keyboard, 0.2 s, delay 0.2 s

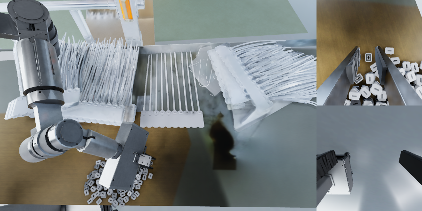R 42 446 -540, 1 100 1, 33 0 -94, 96. L -34 524 23, 48 87 -13, -27 0 -96, 22. Camera 556, -1 91 42, 100 1 0

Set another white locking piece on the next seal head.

L> a1 f3 x1
